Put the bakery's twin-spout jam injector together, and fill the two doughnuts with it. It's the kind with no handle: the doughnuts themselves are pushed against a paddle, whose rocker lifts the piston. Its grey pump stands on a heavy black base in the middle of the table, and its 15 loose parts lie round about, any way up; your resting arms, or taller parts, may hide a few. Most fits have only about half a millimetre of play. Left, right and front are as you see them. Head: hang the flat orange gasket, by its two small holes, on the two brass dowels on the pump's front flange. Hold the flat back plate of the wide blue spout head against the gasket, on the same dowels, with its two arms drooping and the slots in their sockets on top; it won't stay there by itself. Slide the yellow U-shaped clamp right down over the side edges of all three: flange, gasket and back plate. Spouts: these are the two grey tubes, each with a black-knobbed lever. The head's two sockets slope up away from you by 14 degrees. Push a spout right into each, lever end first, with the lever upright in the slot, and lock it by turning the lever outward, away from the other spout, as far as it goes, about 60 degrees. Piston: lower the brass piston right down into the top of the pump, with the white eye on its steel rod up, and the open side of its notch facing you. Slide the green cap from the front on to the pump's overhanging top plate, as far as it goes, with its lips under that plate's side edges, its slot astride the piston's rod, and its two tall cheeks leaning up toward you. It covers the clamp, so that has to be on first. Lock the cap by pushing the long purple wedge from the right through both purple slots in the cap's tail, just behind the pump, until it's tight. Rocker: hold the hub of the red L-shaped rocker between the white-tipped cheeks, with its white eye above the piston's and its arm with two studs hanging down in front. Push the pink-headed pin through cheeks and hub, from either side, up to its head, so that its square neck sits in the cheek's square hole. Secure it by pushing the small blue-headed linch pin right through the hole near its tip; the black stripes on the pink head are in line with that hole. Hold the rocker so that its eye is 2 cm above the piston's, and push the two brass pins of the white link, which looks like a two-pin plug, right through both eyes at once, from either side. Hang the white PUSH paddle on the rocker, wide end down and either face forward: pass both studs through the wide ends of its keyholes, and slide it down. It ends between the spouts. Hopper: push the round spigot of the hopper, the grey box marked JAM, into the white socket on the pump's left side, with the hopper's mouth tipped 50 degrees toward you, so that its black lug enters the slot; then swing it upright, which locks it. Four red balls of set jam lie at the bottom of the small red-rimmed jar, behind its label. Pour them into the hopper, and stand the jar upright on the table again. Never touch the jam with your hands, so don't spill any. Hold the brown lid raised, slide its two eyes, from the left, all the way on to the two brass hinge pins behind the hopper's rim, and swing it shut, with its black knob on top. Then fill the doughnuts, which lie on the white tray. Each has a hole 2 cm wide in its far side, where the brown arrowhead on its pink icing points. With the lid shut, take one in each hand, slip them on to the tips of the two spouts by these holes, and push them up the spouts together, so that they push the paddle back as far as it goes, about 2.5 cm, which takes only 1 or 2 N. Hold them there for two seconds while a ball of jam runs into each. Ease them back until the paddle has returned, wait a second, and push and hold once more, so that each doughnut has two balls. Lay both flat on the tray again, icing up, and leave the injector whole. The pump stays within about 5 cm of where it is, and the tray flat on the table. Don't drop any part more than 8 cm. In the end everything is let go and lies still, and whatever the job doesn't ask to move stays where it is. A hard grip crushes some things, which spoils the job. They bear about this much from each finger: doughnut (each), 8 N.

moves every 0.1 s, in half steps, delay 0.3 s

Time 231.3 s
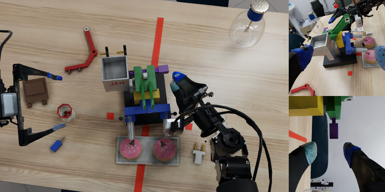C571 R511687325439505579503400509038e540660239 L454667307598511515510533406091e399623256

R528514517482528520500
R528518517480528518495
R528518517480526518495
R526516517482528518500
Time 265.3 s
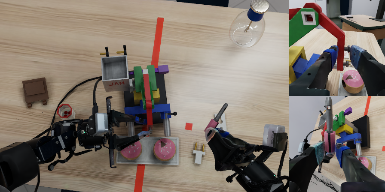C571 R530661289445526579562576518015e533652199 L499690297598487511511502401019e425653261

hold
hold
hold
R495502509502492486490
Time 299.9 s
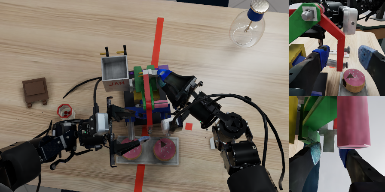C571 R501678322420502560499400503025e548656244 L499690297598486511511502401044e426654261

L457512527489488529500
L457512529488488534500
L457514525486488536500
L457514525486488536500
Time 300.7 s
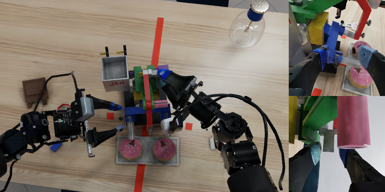C571 R501678322420502560499400503025e548656244 L482696305595523521523493403044e412645259

L458522503484488534500
L459520497484490532500
Re490506497 L459520493486490534500
Re490506497 L457520493486488534500
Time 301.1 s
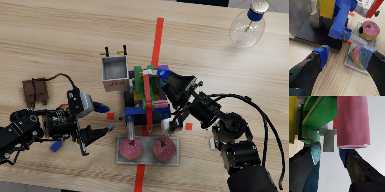C571 R501678322420502560499400503025e548656244 L473702304584548524534488407044e407639258

R498502498 L458518489484488532500
R493504495 L458520487484488532500
R496502496 L460518484482490532500
L460514482482490532500
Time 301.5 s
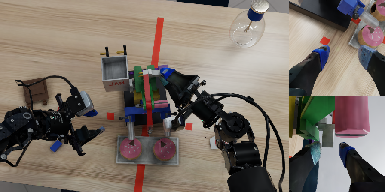C571 R502677323421502562499400502025e548656243 L464706303568569524545487412044e405635257

L460510486484488532500
L460512484484488532500
L460512484484488532500
L462510484484488532500
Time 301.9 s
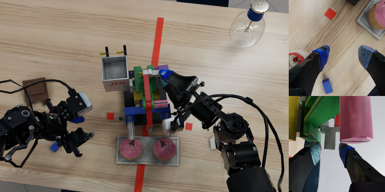C571 R502678322421503561499400503025e547656243 L455710299548586519555488418044e403633258

L464510488483488530500
L467512490481490530500e515520506
R517500486 L467514492481488530500e519524510
R533500472 L467514496485486530500
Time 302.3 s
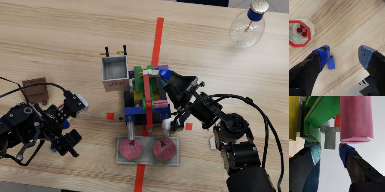C571 R502678322421503561498400503025e547656243 L445712295523597511566493425044e404633259

R550498460499492494500 L467516492483488530500
R559492457499486488500 L469516495483488530500
R557492453498482484500e539480473 L484522500492494517500
R550496446496478482500e535480474 L498530500
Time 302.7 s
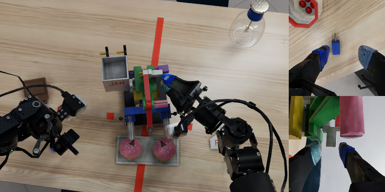C571 R505679318420503559499400504025e549656240 L437714292501600499573499432044e407637261

R537500457497484488500 L500524496
R538498459498484486500 L500514496
R535498456496482486500 L500508496
R537498457496484486500 L498506498e503512492
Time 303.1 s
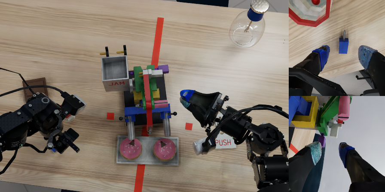C571 R515678308413513548488401505025e557652235 L434717293491599495576504435044e410639264

R522496477499492494500 L498504498e503510490
R516496482499494494540 L499502494
R518496480499492494540 L499502494
R520496478499492494540
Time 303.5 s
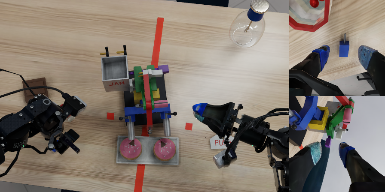C571 R521678300410522537478403506025e562648232 L434719293491599495575504434044e411641263

R516496484499494494533
R513498486500494496520
R511496489500496496508
R513496490500496496500
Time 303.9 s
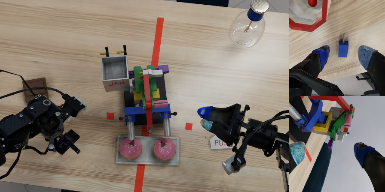C571 R524678296409526532474404506076e565646231 L434719292491599495576503435044e411641263

R513496488
R511496491502496496500
R507498495
R504496500
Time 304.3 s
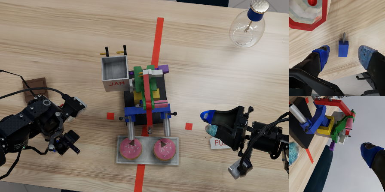C571 R526678293409529528472404506090e566644230 L434719292491599495576503435044e411641263

hold
hold
hold
R502498502
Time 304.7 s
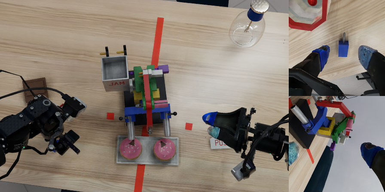C571 R527678292409530527470405506090e567644230 L434719292491599495576503435044e411641263

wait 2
L500508498
L498514498
L498516496
L498514496498500500500
L500510496
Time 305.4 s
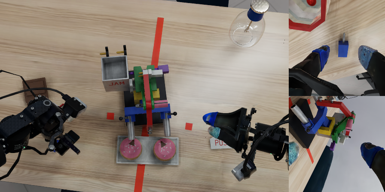C571 R527678292409530527470405505090e567644230 L434720292490599494575503434044e412642263

L500506498
L500504500500500500462
L500502500500500500463
L500502500500500500476
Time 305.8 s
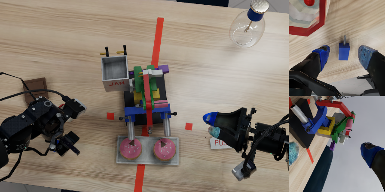C571 R527678292409530527470405505090e567644230 L434722291490599493576503435044e412643263

L500500502500500500492
L500500500500500500492
L500500500500500500492
L500482500
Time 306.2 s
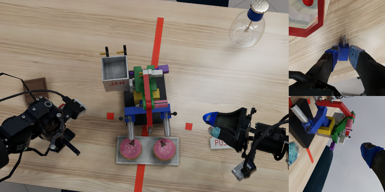C571 R527678292409530527470405505090e567644230 L434722291490599493576503435015e413643263

L500464502
L498452502
L493448507502498500490
L495466509
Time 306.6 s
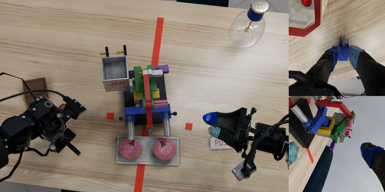C571 R527678292409530527470405505090e567643230 L434721291491599493575502434015e412642262

L495486507
L496496502
L496496500
L498496502
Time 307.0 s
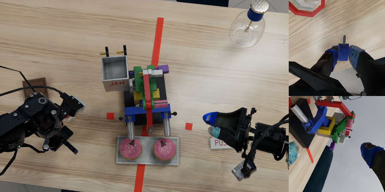C571 R527678292409530527470405505090e567643230 L434714291491599493575502434015e409639262

hold
hold
hold
hold
L516492502503488490490
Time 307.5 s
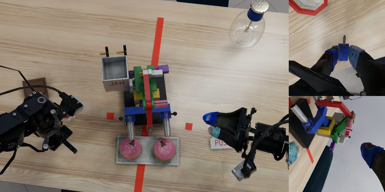C571 R527678292409530527470405505090e567643230 L434714291491599493575502434015e409639262

L535482504503476477490
L539478504505472473490
L534480500503472475490
L532480500503472473490
L532480502505472473490
R473506493496504515460 L530480501503472475490
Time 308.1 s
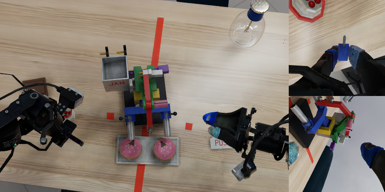C571 R527678292409530527470405505090e567644230 L441710292506600496585492447015e407638260

R446510484493510529460e482518486 L532478498503472473490
R427516476490510535465e473526479 L530478501503472473490
R424516470490508533484 L526478499503474473490e495512458
R425508476492510535494 L524478497503474473490e498518452
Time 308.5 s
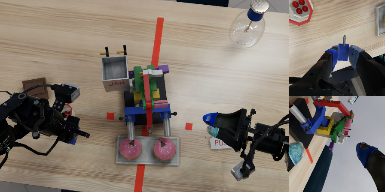C571 R525678292408526529475403506067e566644229 L449706293526596502591476465015e405637256

R425508474490510535500 L527480491501472472490
R454506483492506521500 L520492486498484482490
R456504483492508521500 L515490490500484484490
R442502485493512527500e447528474 L520478500503476477490e509520455
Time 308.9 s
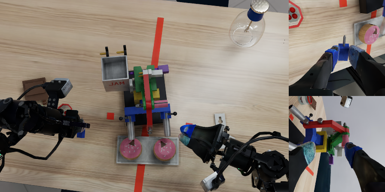C571 R512680287406505535499401513042e560650225 L455701294543589513590460481015e404638250

R450502486494508521500e451526477 L515486494500484484490e513524458
R452502489492508521500 L519490488498484482490
R447500496491512525500 L521482490499478478490
R451502494492508521500 L513486492502482484490
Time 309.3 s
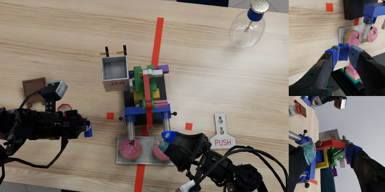C571 R501680284409491540517403517042e552655222 L460697294553582522585448492015e404640243

R449508492490508519500 L515486490500482482490
R446510500490514521500e432518490 L517480492501480478490e532528446
R447506498490510521500e432514490 L515482492502484482490
R458506499492508515500 L515488488500484484490
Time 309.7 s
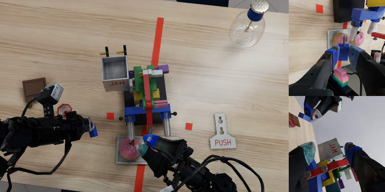C571 R492680283413481546531407519042e543658219 L463694293559576529579438501015e407644236

R464506504493508511500 L511484495500484484490e535520458
R462502502493508513500 L509484495500486484490e542524459
R468502502493506511500 L509488495500486486490
R480504500494502505500 L507494495501492492490
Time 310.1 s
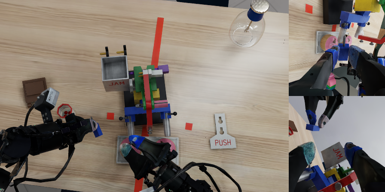C571 R483681284419473553543412521042e533661219 L466690292564567537570429509015e412647228

R486500504 L506492495501492492490
R487498506 L504488500501488490490e545518471
R485496506 L508486497501488488490e557522467
R485494508 L510486497502488486490
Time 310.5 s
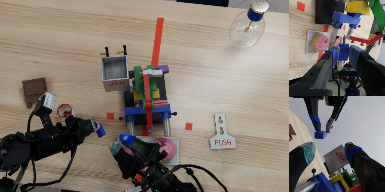C571 R478681285423471556548415522042e529661219 L468687292566562542563424513015e418650222

R485494508 L507486495503488488490
R487494506 L504494496499492494490e538510482
R488494503 Le541514491
R492496503
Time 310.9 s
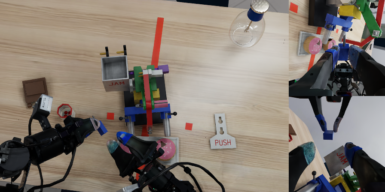C571 R477681286423471557548415522042e528661220 L470684292567556548556419516015e425653218

R492496501
R494498501 Le520508500
R494498499 Le520508500
R494498499
